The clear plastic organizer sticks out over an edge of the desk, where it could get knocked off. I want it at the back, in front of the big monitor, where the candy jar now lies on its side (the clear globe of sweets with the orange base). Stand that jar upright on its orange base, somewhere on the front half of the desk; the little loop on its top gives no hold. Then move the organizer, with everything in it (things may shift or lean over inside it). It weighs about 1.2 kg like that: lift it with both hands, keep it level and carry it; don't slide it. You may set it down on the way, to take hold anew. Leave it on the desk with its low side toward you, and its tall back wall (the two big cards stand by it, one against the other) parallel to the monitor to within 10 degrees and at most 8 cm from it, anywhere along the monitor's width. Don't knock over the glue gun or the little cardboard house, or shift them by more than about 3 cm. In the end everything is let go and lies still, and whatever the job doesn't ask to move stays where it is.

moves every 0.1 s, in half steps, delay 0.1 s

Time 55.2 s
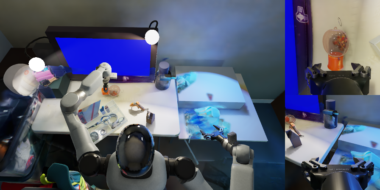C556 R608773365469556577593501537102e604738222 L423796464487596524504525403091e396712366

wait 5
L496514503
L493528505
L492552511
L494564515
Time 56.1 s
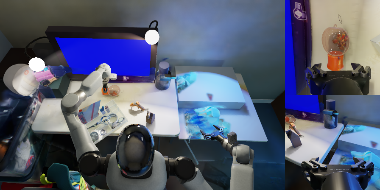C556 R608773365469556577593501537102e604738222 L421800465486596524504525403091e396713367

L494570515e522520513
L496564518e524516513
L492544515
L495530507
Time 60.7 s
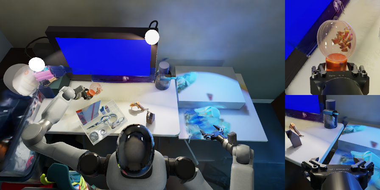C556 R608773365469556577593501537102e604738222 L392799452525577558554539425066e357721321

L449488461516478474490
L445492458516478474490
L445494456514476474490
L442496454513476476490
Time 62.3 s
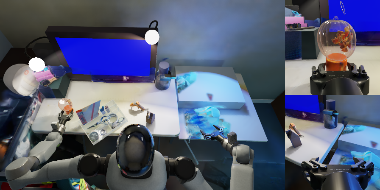C556 R608773365469556577593501537102e604738222 L350808420500527596600500500066e352724280

L494528499
L496524499
L494514499
L496506499e500506498
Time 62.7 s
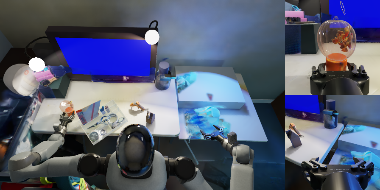C556 R608773365469556577593501537102e604738222 L350814420500526596600500500066e352724287

Le501508492
hold
hold
hold
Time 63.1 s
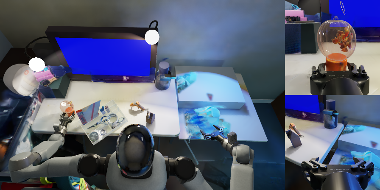C556 R608773365469556577593501537102e604738222 L350814420500527596600500501066e352724287

hold
hold
hold
hold
hold
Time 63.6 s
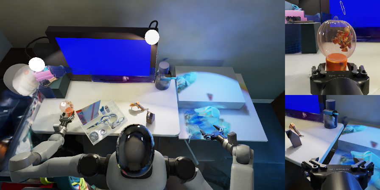C556 R608773365469556577593501537102e604738222 L349814420499527596600500501066e352724287

hold
L500500498500498500526
L500502498500498500526
L502502500500500500522
L502502500500500500507
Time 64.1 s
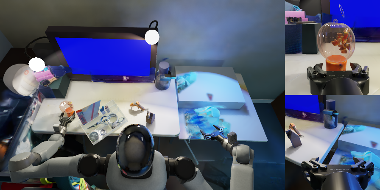C556 R608773365469556577593501537102e604738222 L349814420499526597600500501083e352724286

hold
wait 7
R489496507
R478494511500498502500
R446488529503492506500e524472515 L499498490
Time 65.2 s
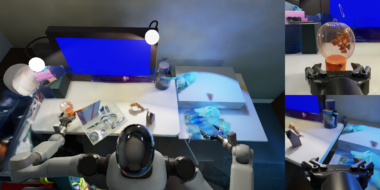C556 R607773366469556577593501537102e605737223 L349814420499526597600500501090e352724286

R422486542503490508500e537464525 L501496480
R401494545499486508500 L499490462
R393494548501486508500 L501484450e514524409
R391494548503486506500e551476553 L502482442498498498500e522522398
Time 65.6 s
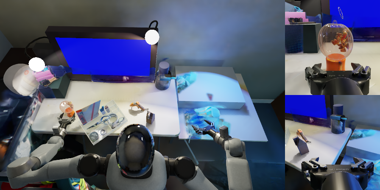C556 R592770375461553575590506543102e612733229 L349813414499527596600501501090e353726278

R389496546501486506500e554464562 L502478442497496496500
R390504542497486504495 L504472440491490491500
R387502544499486504495 L501474434485484488500
R386502541499486504489 L506470440486484486500
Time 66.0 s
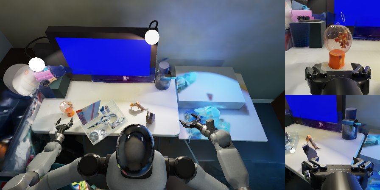C556 R573769384454551573587509549101e621730240 L348811402495531595600497506090e358728260

R386502541499488504492e553474606 L505470444486484486500
R386502539500488502487e547470617 L507470450484484486500e545508423
R384510535498488500491 L508468455484482486500e548516428
R386512535498488498487 L517462464486482486492
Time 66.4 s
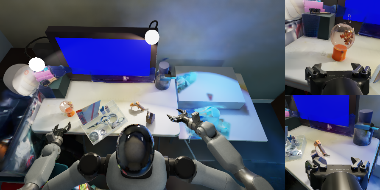C556 R548769395447549569582511555087e632725265 L348806388486546587597488522090e366726243

R385514533496488497491 L529464467484484486492
R387514533496490497487 L538470473483484488482e527518467
R389516534497490496491 L541472479483484488486e521530477
R387520529495490493486 L548472486486484486482
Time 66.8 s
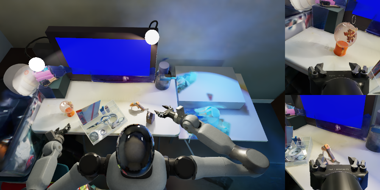C556 R528771402444551565579511560074e636721291 L352802381480558579592483536079e372727235

R387522529493492493490 L548474490483486488488
R387522529493494491486 L552480489481486489484
R389524530493494491490 L549478492483486490489
R387526527493494489485 L555480493483486490485
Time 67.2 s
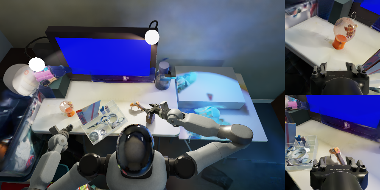C556 R503776408444558559577510563057e626717327 L362798377477572565583479552056e370730238

R391528528492496487489 L553482493483484492490
R388532523490496487483 L559484494481486491485
R390534524490498485488 L560484492481486493489
R392540520488500482485e370478598 L564484490482486498485
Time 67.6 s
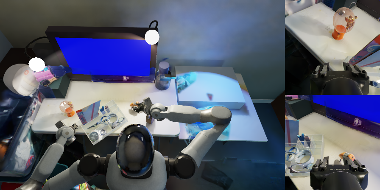C556 R484782413448566554576508564041e610715351 L372797374476582552575481564041e364730247

R393544518486500482490e362474584 L570488487482488498490
R409544516488500482494 L566492491486492500494
R425542516490502483500 L553494495491496505500e473474585
R452534512493502489500 L537500497495498505500e484476558
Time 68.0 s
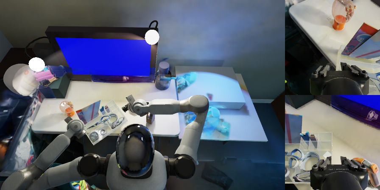C556 R461792416458578546577504563027e581711369 L387795371472588538567490573027e355727267

R473526506495502493500 L521506497
R494518503e477490505 L506502501
R496508501e490488503
hold
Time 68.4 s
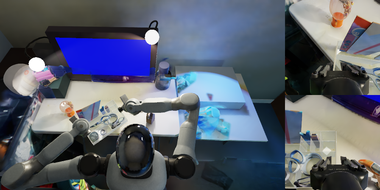C556 R456797416462582544578503563027e571711372 L391795370470588536567492574027e353724274

hold
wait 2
R499510504 L497512504501504504500
R497522508 L495524505501506508500
R495544509 L498548502499506506500
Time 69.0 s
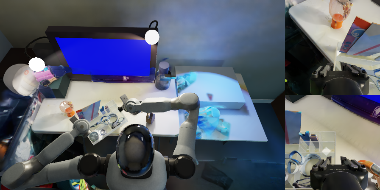C556 R456797417462581544578502563027e571711372 L390797371469587537568493573027e353724275

R495560509 L497560506501508506500
R495566507 L494564501
R495562507 L494562501
R496546503e483512504 L494544503e498510514
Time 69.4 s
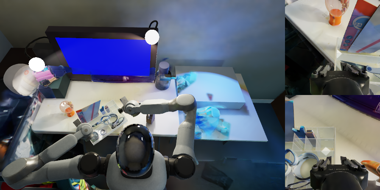C556 R454808420462581545578502563027e568716373 L389808373467586540572495570027e353722278

R498532502e488502502 L494530501e499514508
R500514502500500500474 L497514504500498500474
R502504502500500500474 L498504502500498500474
R500502500500500500484 L500498502500500500484
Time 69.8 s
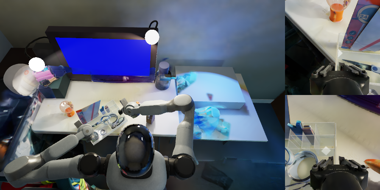C556 R454813420462581544578502563010e566718374 L389813373467586539571496570011e352723280

hold
hold
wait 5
R502496500 L498494500
R502490500 L498488500
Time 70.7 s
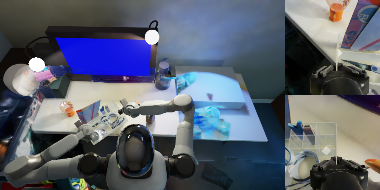C556 R454813420462581544578503563004e566718374 L389813373467586538571496570006e352723280

R502476500 L498476502
R501462504 L499464504
R501456508 L497460510
R501456508 L497462510
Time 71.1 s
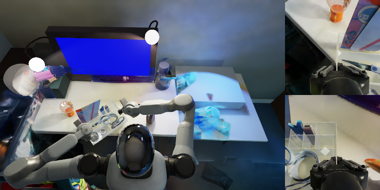C556 R454810419462582543578503563004e566716374 L389809372467587537571497570005e353724278

R501468506 L497472506
R501474506 L497480506
R501484506 L497488506
R501488506 L497492506
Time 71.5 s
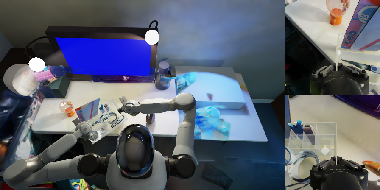C556 R454806419462582543578503563004e567714374 L389805372468587538571496570005e353725277

R501488506 L497494506
R499488506 L497494506
R499490506 L497494506
R501490506 L497494506
R499492504 L497494506
R499494504 L497496504
R500496502
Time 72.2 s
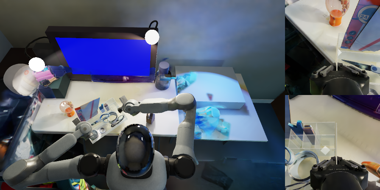C556 R454805420462582544578503563004e567713373 L389805373467586538571496570005e353725277

hold
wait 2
R502492498 L497492504500502500496
R504484497500502500497 L497484506
R512468502500508500497 L498470518500508498496
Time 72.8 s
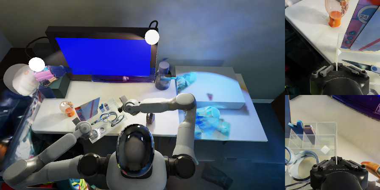C556 R454804420462582544578503562004e567713373 L389803374467586539572496569005e353725277

R518458504500512500497 L498460530500512498496
R526448520502514500497 L503450555502514500496
R534446531502518500497 L509448572500516500496
R541450540502518500497 L513452584500516500496
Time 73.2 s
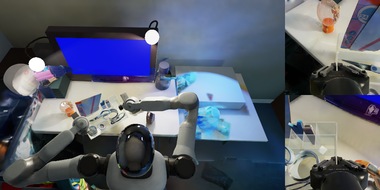C556 R459796421467582547584503555004e570708372 L390795381472586541578496562005e353725280

R541456544502518500497 L515460587502516500496
R540462546502518500497 L516464589500516498496
R538462545502516500497 L518464589500514498496
R540462548502516502497 L520462591500514498496
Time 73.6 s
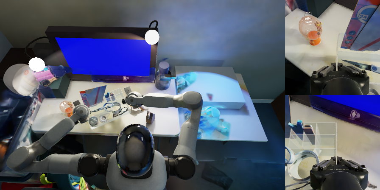C556 R467787430473582551590502544004e573704370 L394787399477586545585496552005e352722296

R540462548500516502497 L522464590500516500496
R542466548500516500497 L526468590500514498496
R546470550502516500497 L531472589500514498496
R550476549502516500497 L537478588500514498496
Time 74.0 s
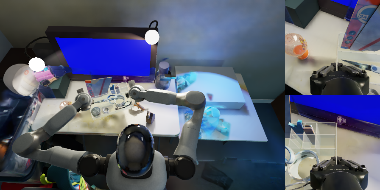C556 R475781438478582553594502535004e576702369 L398781415481586547590496543005e354718310

R552482547500516500497 L541484586500514498496
R556488546500516500497e519510494 L545488585500512498496
R558492546500514500497e521514495 L547492583500512498496
R558498546500514502497 L549496583500512498496
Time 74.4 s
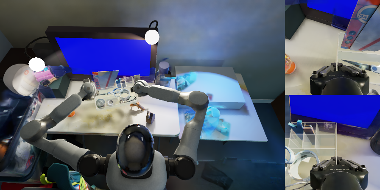C556 R487777448485582556597502523004e579701368 L409777434487586549595496532005e360713327

R557500544500514502497 L550498581500512500496
R559500544500512500497 L552498582500512500496
R556500546500512500498 L550498581500510498496
R554504546500512500498 L550502579500510498496
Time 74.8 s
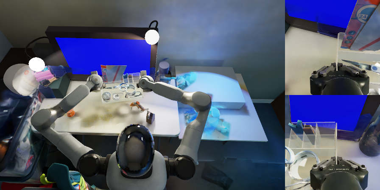C556 R500776457490581557599502514004e583703367 L420776451492586550597496522005e369710342

R552510545500512500498 L550504579500510498496e556480562
R547526539500510500498 L543520568498508500496e553484554
R538538531500508502498 L535530559498508500496
R528558520500508502497 L526552546498508498496
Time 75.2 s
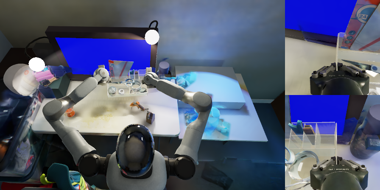C556 R510778466495581558600502506004e584705366 L430778466496586551599496515005e380708354

R521570511498508500497 L519566537500506498496
R512578500498508500498 L511574526498506500496
R506578497500508500498 L503572521498506500496e522500517
R499574494 L497566510e517492512
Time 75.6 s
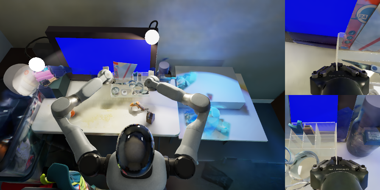C556 R515788469498581558600502500004e584710367 L435789473499586551599496509005e385712359

R495568493e487518508 L494560503
R496566497e485518508 L496558503
R498572498 L496566501
R497564496 L494558499e513500510
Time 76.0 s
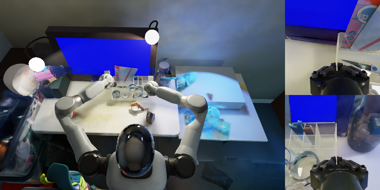C556 R515801468499581559600502498004e583714369 L435802474500586551600495508005e388713362

R499554496 L496548499e515490510
R496536499 L494526503
R496524499 L494514503
R498514498e489494505 L496508501
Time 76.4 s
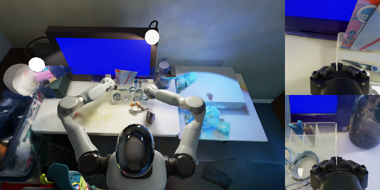C556 R515812468499581558600502498004e581719369 L435812474500586550600496508006e391714363

R498510498e492490503 L498504502e504490501
Le504490501
R498504498 L496500501
R498504498
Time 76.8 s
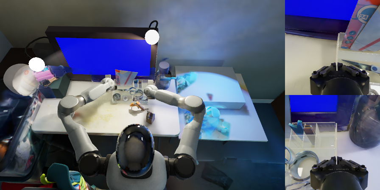C556 R515813468499581559600502498004e580718370 L435813474500586550600496508006e391713364

R498504498
R498504498
hold
hold
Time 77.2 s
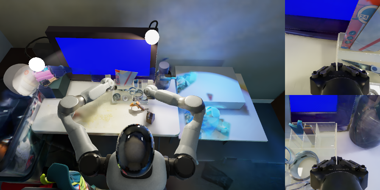C556 R515813468499581559600502498004e580718370 L435813474500586550600495508006e391713364

hold
R500502500498500500524 L498500500500500500522
R500502500498500500524 L498500500500500500522
R500500500500502500518 L500502498500502500516
R498502498500500500505 L509512491498504500505
R494502497 L510512489
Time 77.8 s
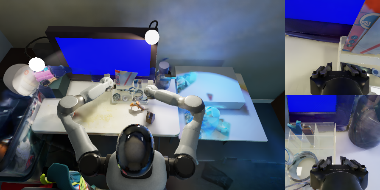C556 R515813468500581559600502498025e580718370 L434811476499586552600496509025e391713363

L507508493
L504504497
R501484496 L503486494
R499468492 L501468492
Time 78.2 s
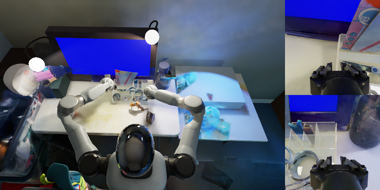C556 R515813468500581558600502498026e580717370 L434812474500586551600496508026e390712363

R499434490 L501434492
R498412486 L502412488
R498406488 L506406489e488446480
R498412486 L506414487e492448481
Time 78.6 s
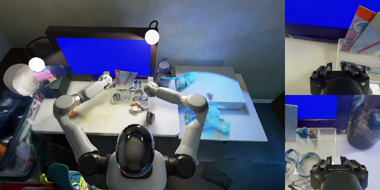C556 R515803465500582558600502498026e583712368 L434802472499586550600496508026e388708361

R500438488 L501442490
R499456494 L501462494
R501482496 L501484496
R500492500e506508499 L500492500
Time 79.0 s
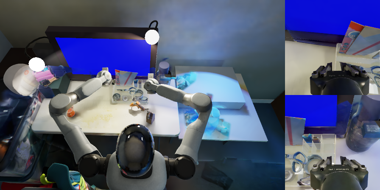C556 R515790463500581558600502498026e585706366 L434789470500586551600496507026e387700358

Re504510501
hold
hold
hold
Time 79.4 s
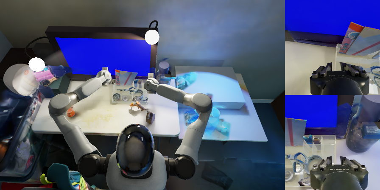C556 R514788463499581558600502498026e586706366 L434788470500586551600496507026e386700357

hold
hold
hold
hold
